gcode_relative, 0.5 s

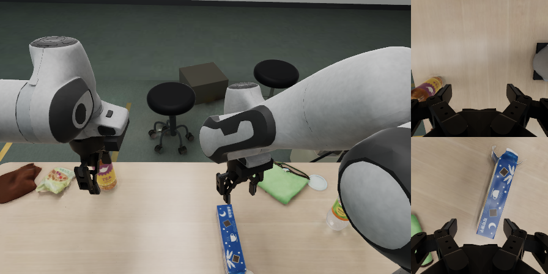R 384 -106 160, -23 -8 -97, -44 90 3, 72. L 324 242 302, -2 -2 -100, -100 1 2, 85. Camera -98 5 839, 73 -1 -69, 2 -100 3

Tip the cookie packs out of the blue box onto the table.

T1 G91 G1 X6.0 Y14.4 Z-16.8 A-1.3 B1.0 C-7.5 S72.0
